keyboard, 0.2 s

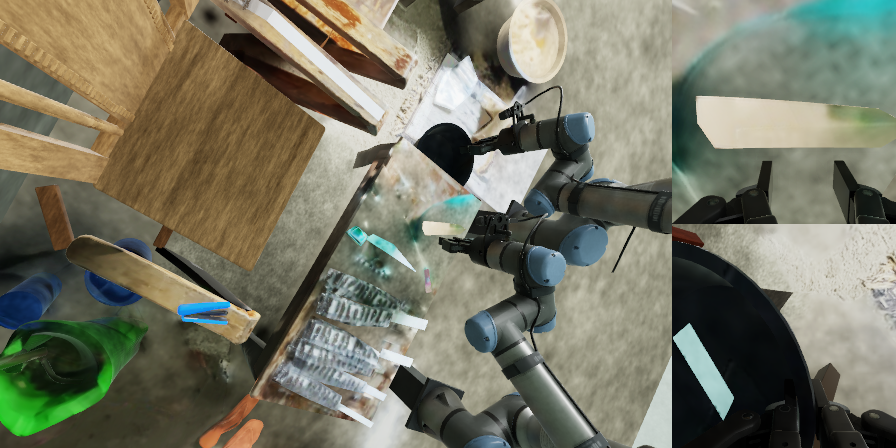R 806 884 60, -33 94 -12, 89 35 31, 12. L 694 808 -203, 0 100 0, 100 0 -6, 44. Camera 1313, 39 91 -15, 92 -39 0

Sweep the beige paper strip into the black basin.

R> x12 L> f5 s1 x1
